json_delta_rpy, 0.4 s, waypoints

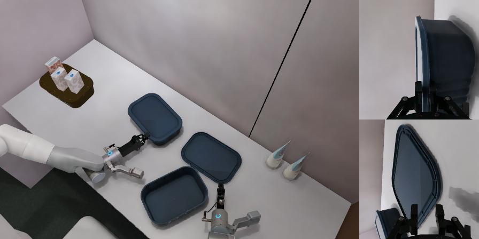R 626 -404 48, 77 39 -50, -44 -23 -87, 22. L 627 -34 66, 97 -25 -7, -7 2 -100, 8. Camera 247 -481 1120, 43 31 -85, 59 -81 0

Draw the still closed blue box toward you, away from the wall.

{"right": {"position": {"x": -30.1, "y": -9.7, "z": 88.2}, "rotation": {"roll": -13.0, "pitch": -8.3, "yaw": 9.4}}, "left": {"position": {"x": -82.3, "y": 8.6, "z": -1.0}, "rotation": {"roll": -0.1, "pitch": 0.0, "yaw": -0.6}, "grip": 0.00}}
